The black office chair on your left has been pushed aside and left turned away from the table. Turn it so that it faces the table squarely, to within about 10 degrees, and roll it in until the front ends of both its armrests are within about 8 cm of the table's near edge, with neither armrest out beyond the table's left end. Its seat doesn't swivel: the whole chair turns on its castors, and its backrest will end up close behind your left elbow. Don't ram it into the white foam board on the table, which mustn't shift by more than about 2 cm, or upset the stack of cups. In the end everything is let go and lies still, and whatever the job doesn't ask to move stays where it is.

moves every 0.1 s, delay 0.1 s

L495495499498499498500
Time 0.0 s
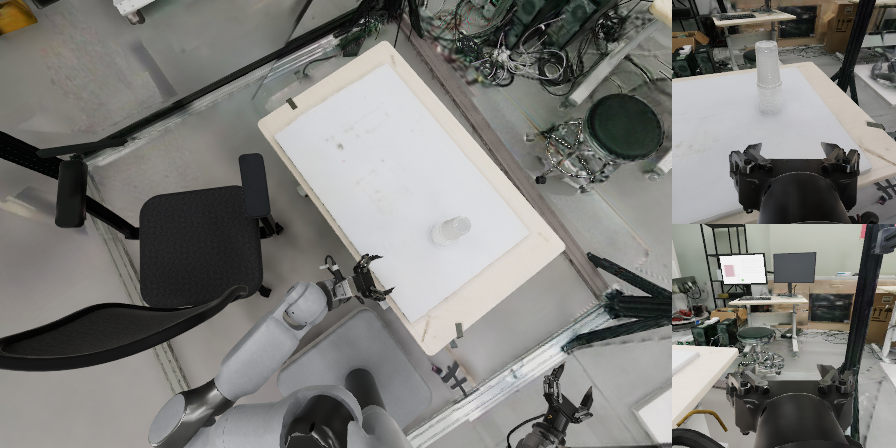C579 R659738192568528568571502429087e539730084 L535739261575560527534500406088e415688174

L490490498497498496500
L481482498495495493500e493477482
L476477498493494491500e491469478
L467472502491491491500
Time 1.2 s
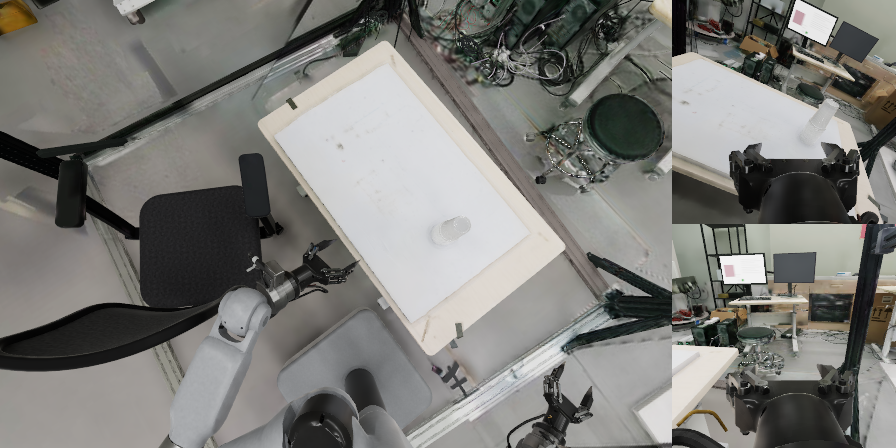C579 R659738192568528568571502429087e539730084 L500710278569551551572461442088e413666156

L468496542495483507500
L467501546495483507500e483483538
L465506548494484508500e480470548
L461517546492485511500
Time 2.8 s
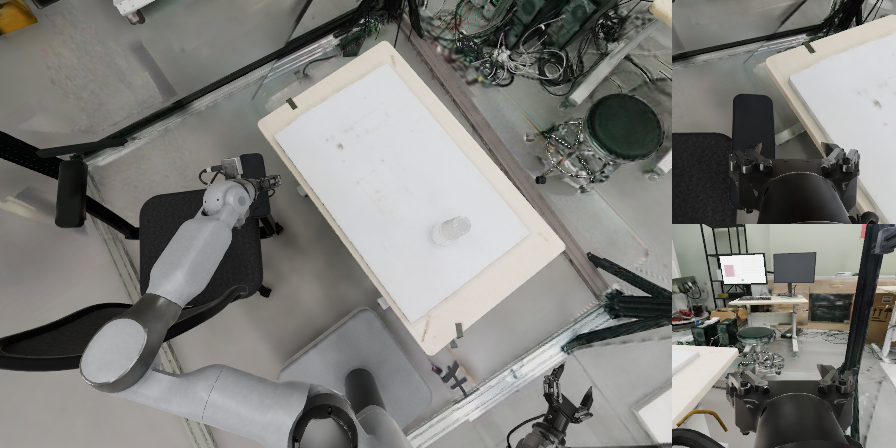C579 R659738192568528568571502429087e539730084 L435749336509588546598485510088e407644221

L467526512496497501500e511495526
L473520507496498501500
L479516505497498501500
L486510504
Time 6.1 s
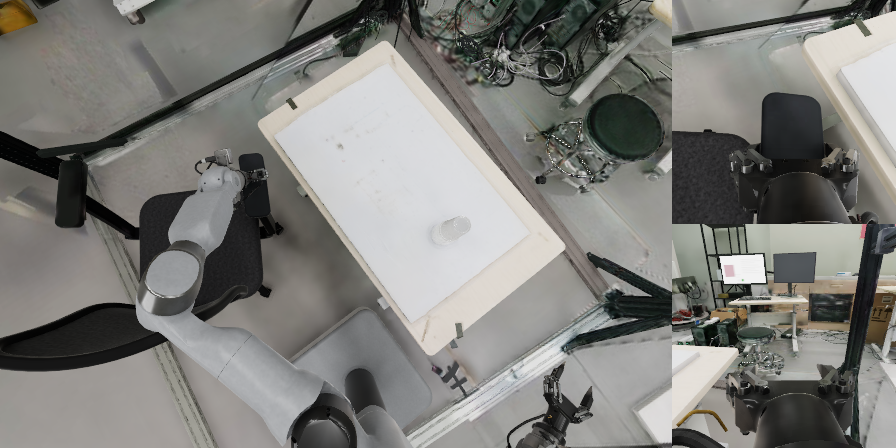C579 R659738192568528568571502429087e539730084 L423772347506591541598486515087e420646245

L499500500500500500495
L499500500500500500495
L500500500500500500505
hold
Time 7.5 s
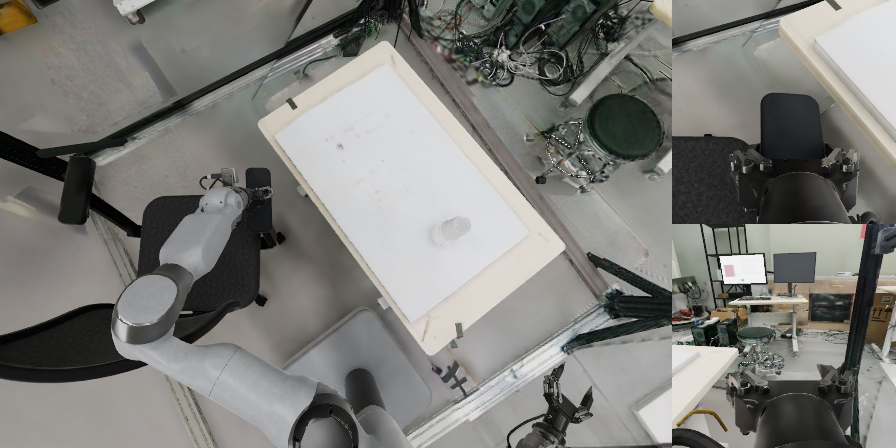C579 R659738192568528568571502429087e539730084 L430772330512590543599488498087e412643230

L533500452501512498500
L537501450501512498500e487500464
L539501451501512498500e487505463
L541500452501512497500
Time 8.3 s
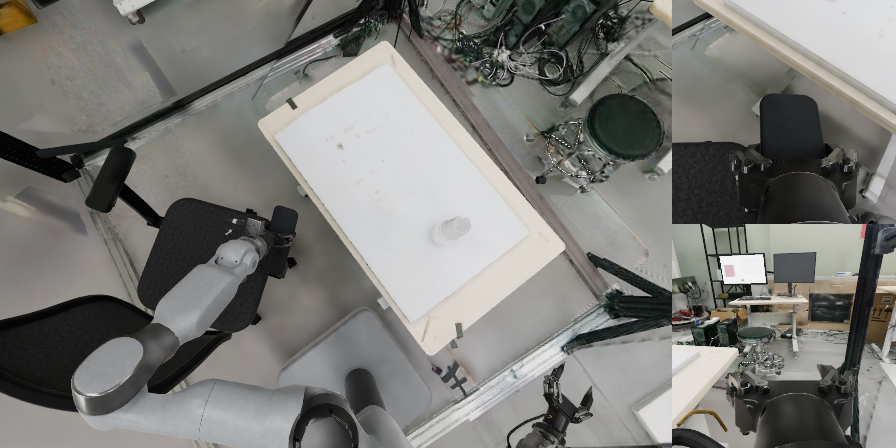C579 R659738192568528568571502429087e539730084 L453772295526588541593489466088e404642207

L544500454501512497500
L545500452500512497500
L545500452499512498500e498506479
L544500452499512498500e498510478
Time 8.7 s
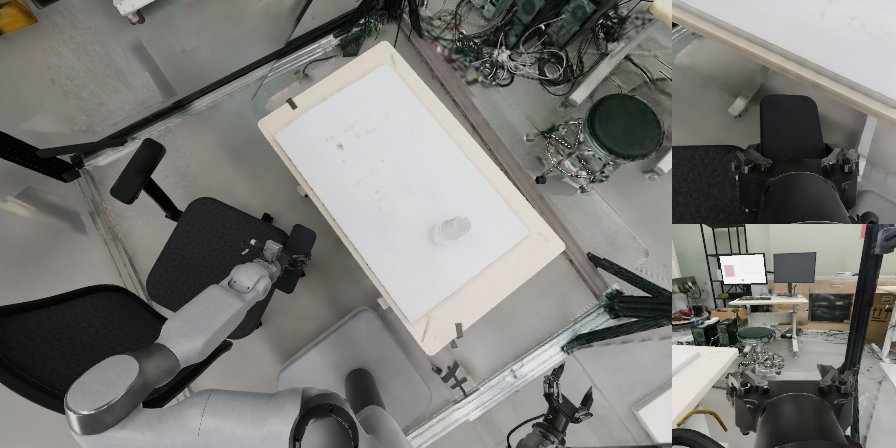C579 R659738192568528568571502429087e539730084 L468772278533587538586489451088e403642200

L544499454500511497500
L544499454500511497500
L545500452500512497500
L543499454499512497500e499508492
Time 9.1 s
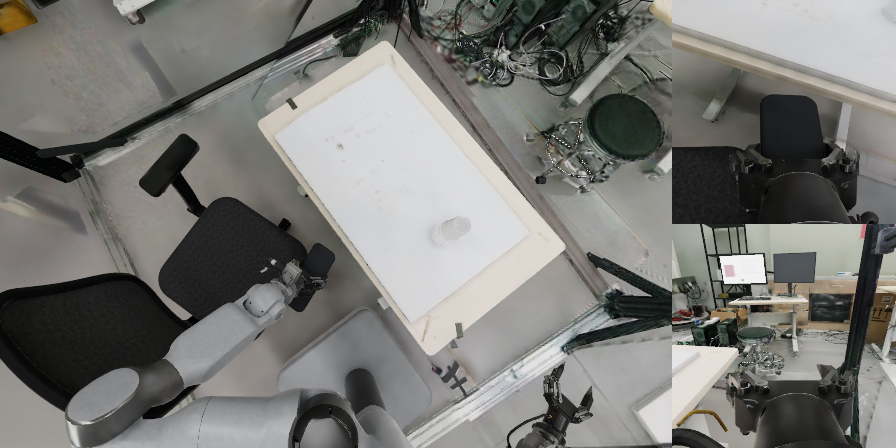C579 R659738192568528568571502429087e539730084 L483772263540585535578489438088e403644195

L540499456499511498500e499510492
L535499463499508497500
L531499468499507497500
L525499473499506498500
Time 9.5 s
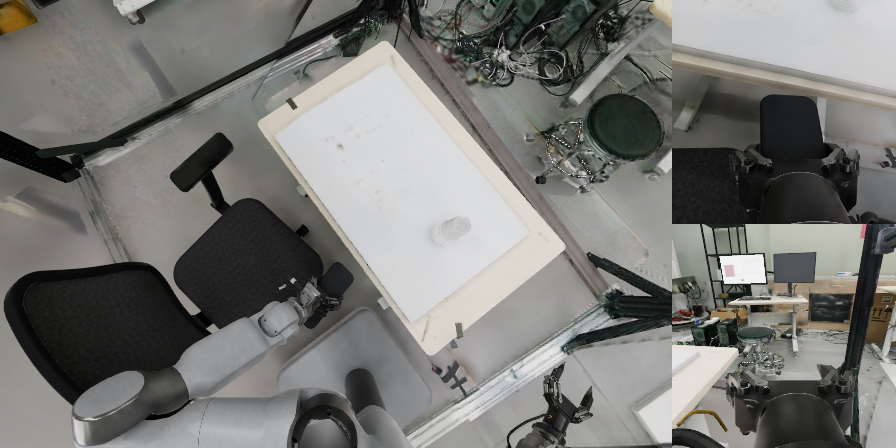C579 R659738192568528568571502429087e539730084 L495772249545584529569487429088e402646194

L522499476500506499500
L519499480500505499500
L516499483499504499500e500506500
L512499487499503499500e500505498
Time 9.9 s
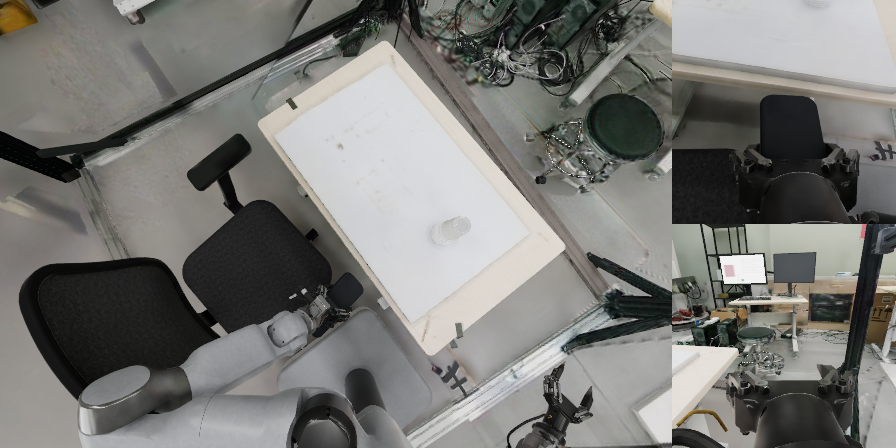C579 R659738192568528568571502429087e539730084 L502772242547584527565488425088e403648196

L509498490
L506499494
L505499496
L504498497
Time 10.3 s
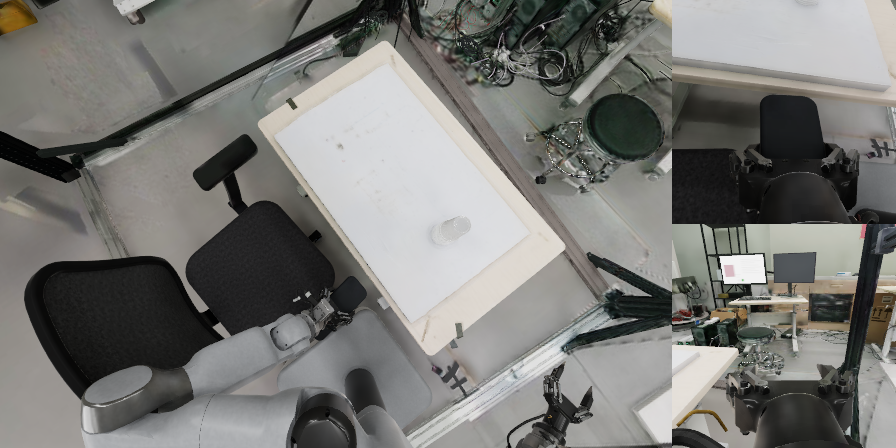C579 R659738192568528568571502429087e539730084 L503772240548584526564488424088e403649195

L503498497
L503499497
L503498497
L503498497
L503499497
L503499498
L503499498
L502499499
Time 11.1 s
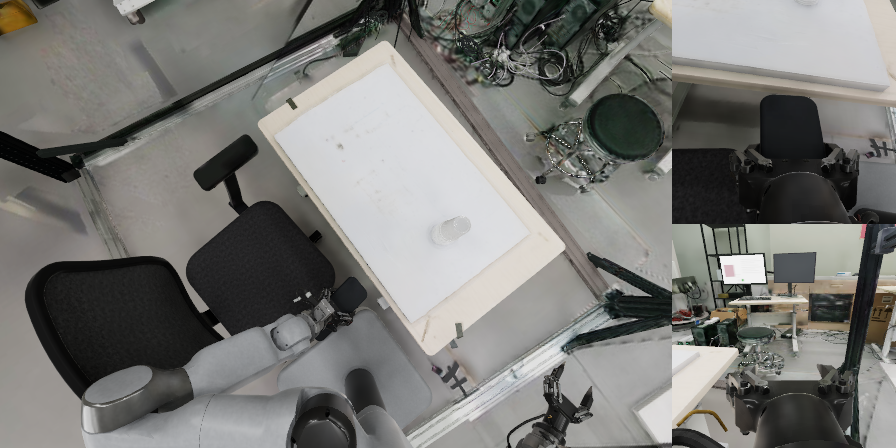C579 R659738192568528568571502429087e539730084 L503772240548584526564487424087e403649195

L502499499
hold
hold
L501499500500501499514
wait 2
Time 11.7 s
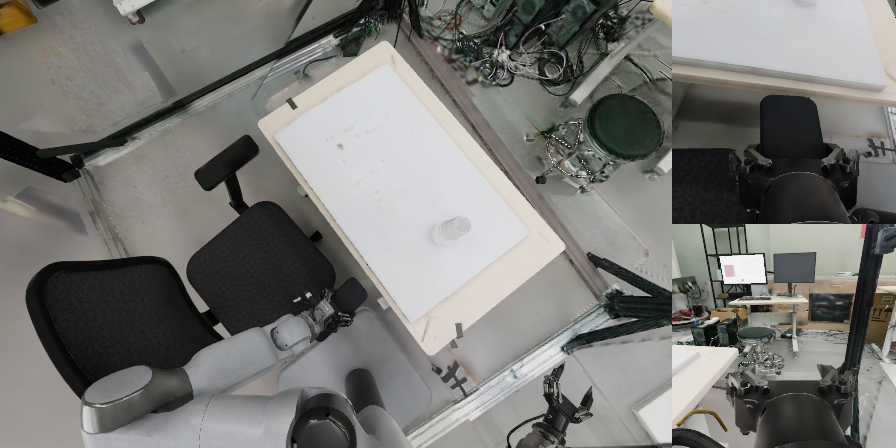C579 R659738192568528568571502429087e539730084 L504772239549584524563486424088e403649195

L500500503
L499500503
L496499503
L494497504
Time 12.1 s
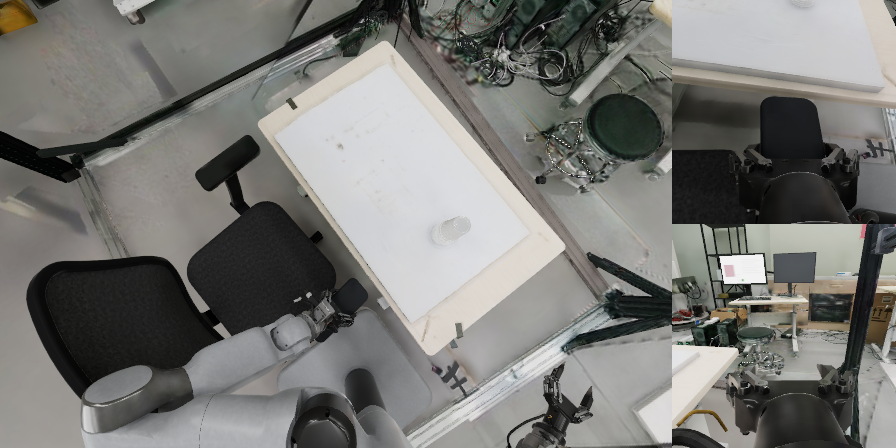C579 R659738192568528568571502429087e539730084 L505771239550583525562486423088e403648195

L493494504
L494492504
L493492503
L493492502
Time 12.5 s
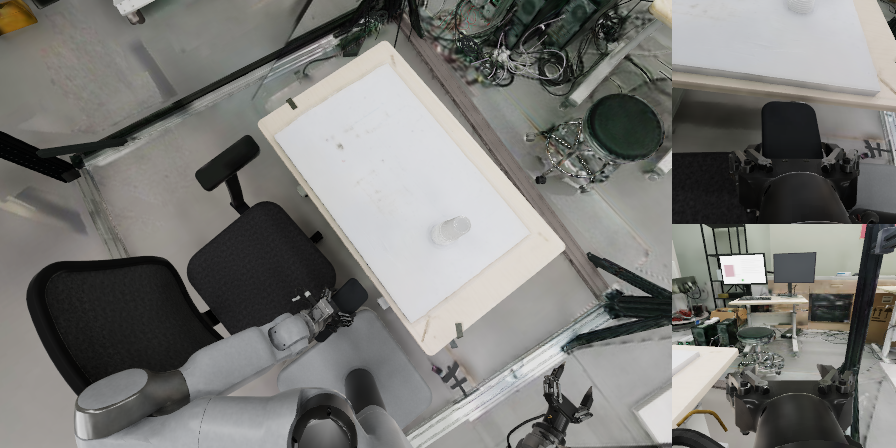C579 R659738192568528568571502429087e539730084 L504767240550583525562485423088e403645194

L492490502e500492483
L493489502e500493480
L495485505502498499500
L497482507504498497500
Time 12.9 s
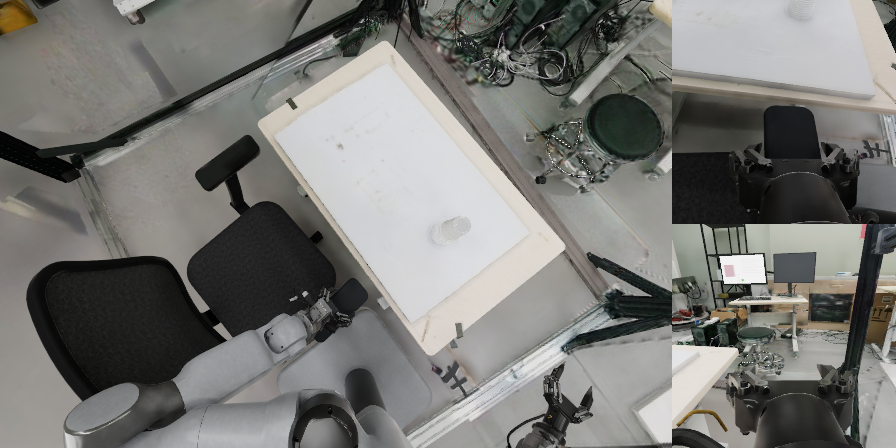C579 R659738192568528568571502429087e539730084 L503762240551582526562485423088e403642188

L502481512505498496500
L508482516505498496500e502507477
L511485517504499496500e501516481
L511488518503498497500
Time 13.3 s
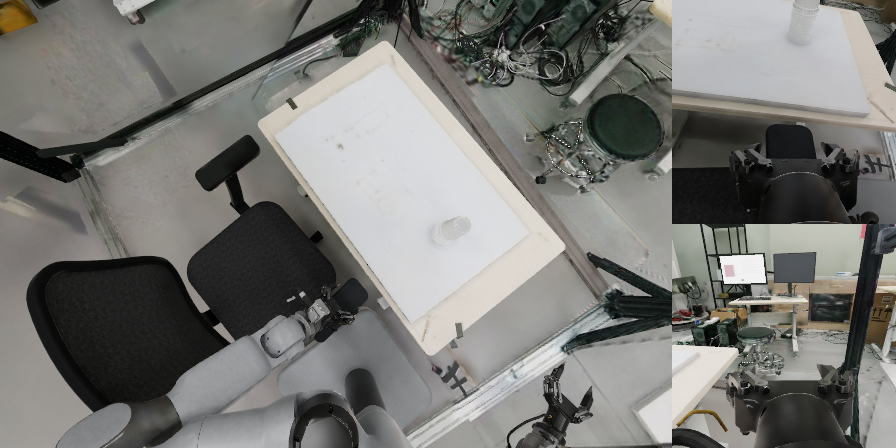C579 R659738192568528568571502429087e539730084 L507754245556577531562486423088e403642182

L507494514
L505496510501499499500
L501499506
L497502503e501504496
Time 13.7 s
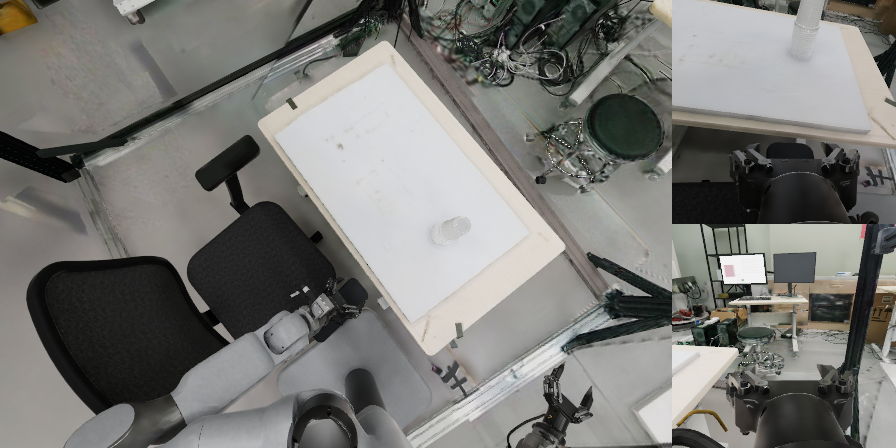C579 R659738192568528568571502429087e539730084 L511752249557575533563486424088e403646181

L496503502e501503495
L495503502
L495503502
L495503501
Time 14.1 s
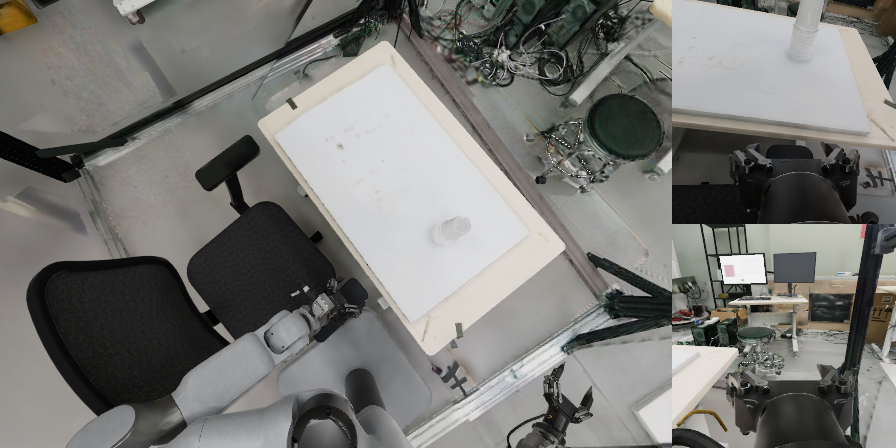C579 R659738192568528568571502429087e539730084 L511752249557575533563486423088e403647180

L496502501
L497501501
L498501501
hold
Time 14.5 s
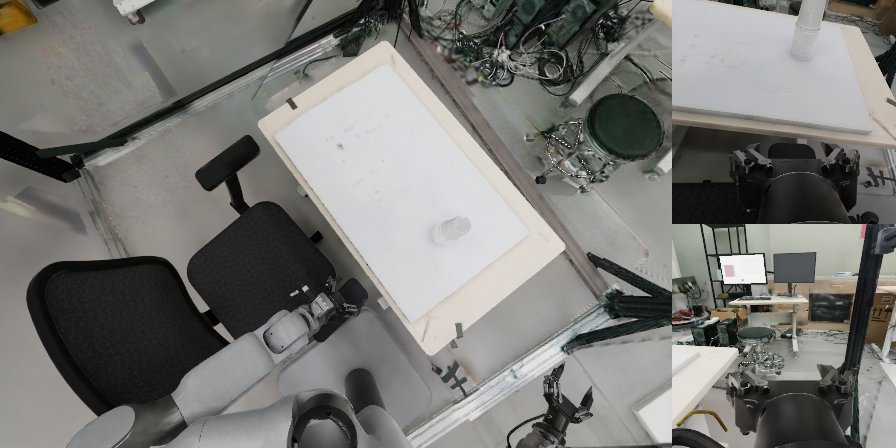C579 R659738192568528568571502429087e539730084 L510752249557575533563486424088e403647180

hold
hold
hold
hold
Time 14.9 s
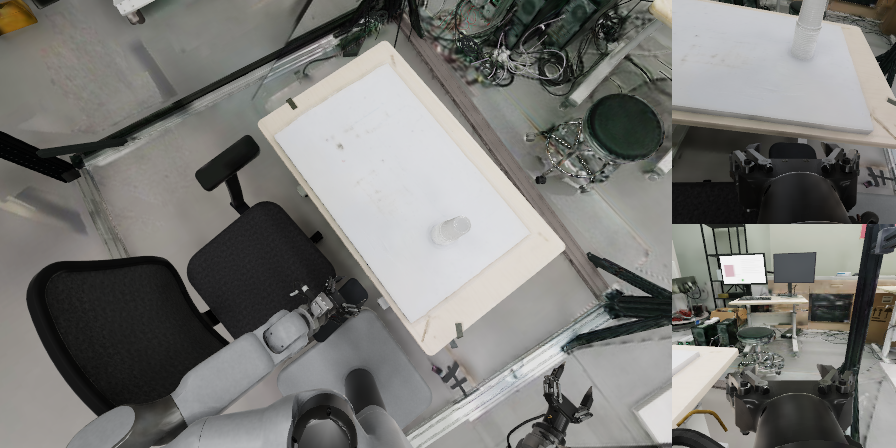C579 R659738192568528568571502429087e539730084 L510752249557575533563486424088e403647180

hold
hold
hold
hold
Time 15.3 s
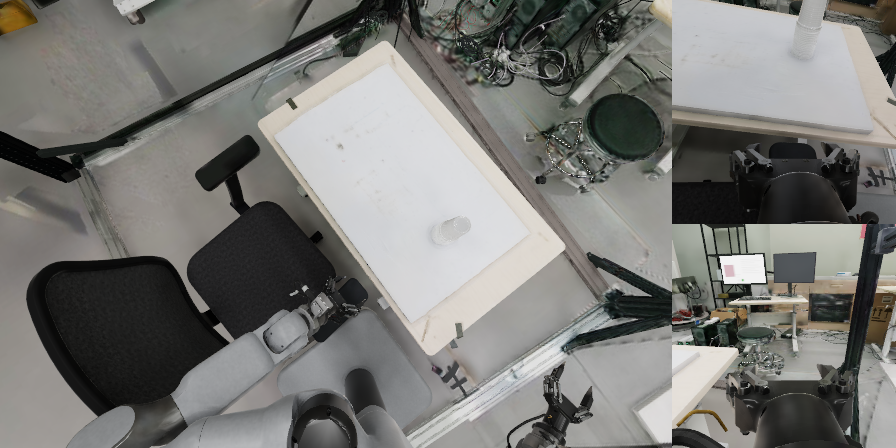C579 R659738192568528568571502429087e539730084 L510752249557575533563486424088e403647180

hold
hold
hold
hold
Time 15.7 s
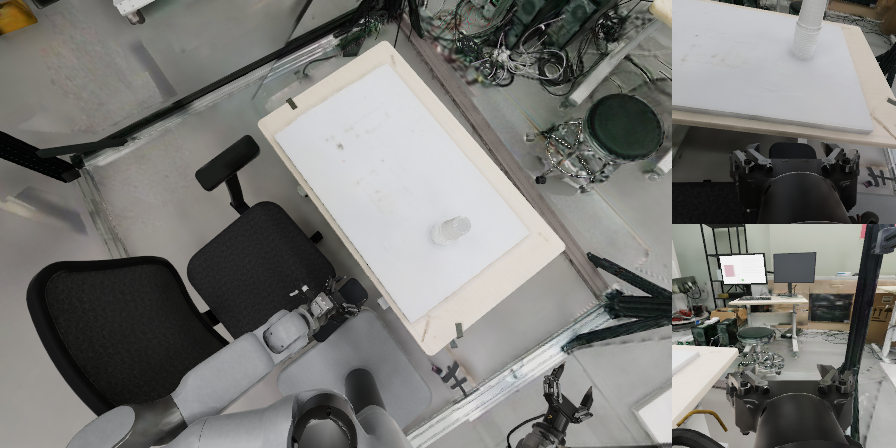C579 R659738192568528568571502429087e539730084 L509752249557575533563486424088e403647180

done
